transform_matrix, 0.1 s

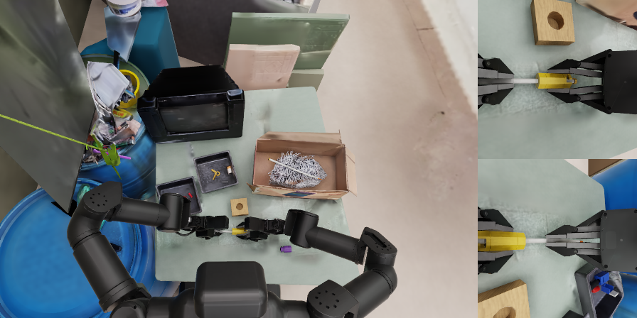R 289 -35 20, 0 72 -69, 100 1 0, 26. L 288 55 31, 1 -49 -87, -100 -1 0, 8. Camera 76 -7 1314, 38 -1 -92, 2 -100 2
right matrix: -0.005 1.000 -0.002 0.289 0.691 0.005 0.723 -0.035 0.723 0.002 -0.691 0.020; gripper: 0.026
left matrix: 0.004 -1.000 0.008 0.288 -0.874 -0.007 -0.487 0.055 0.487 -0.005 -0.873 0.031; gripper: 0.008

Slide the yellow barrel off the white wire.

right gripper: 0.000
left matrix: 0.005 -1.000 0.004 0.288 -0.874 -0.006 -0.486 0.044 0.486 -0.001 -0.874 0.030; gripper: 0.000
